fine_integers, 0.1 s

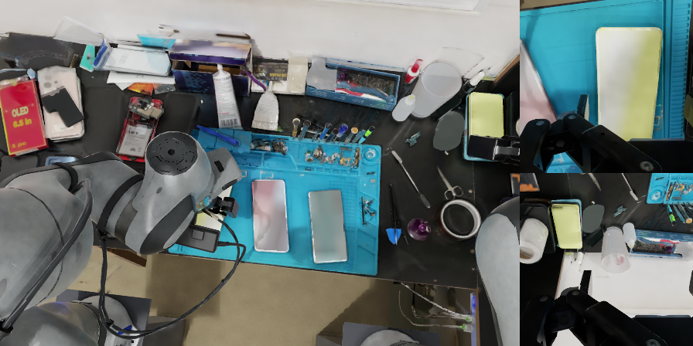R 344 -355 373, 45 1 -89, -1 100 0, 88. L 269 112 63, 0 0 -100, 13 99 0, 88. Camera 81 -28 961, 30 3 -95, 11 -99 0
34418,-35522,37263,-114,26772,95,8760,26859,11197,6349,-2079,-31315,43,8751

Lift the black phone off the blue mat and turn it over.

34418,-35522,37263,-114,26772,95,8760,26697,11068,2855,-2042,-31346,54,8752
